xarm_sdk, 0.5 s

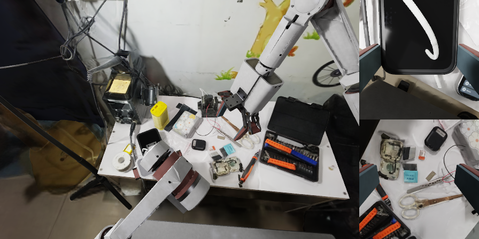R 458 3 140, -12 20 -97, 87 50 -1, 77. L 372 196 36, 27 14 -95, 45 -89 0, 74. Camera 191 102 583, 54 7 -84, 7 -100 -4
right.set_servo_cartesian([458.3, 2.8, 139.6, -179.6, -13.8, 119.6])
right.set_gripper_position(838)
left.set_servo_cartesian([371.9, 196.3, 36.2, -179.7, -17.8, 26.8])
left.set_gripper_position(801)

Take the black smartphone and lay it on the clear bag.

right.set_servo_cartesian([458.4, 2.7, 139.5, -179.7, -13.8, 119.6])
right.set_gripper_position(845)
left.set_servo_cartesian([376.1, 196.1, 21.1, -179.5, -17.0, 26.2])
left.set_gripper_position(674)
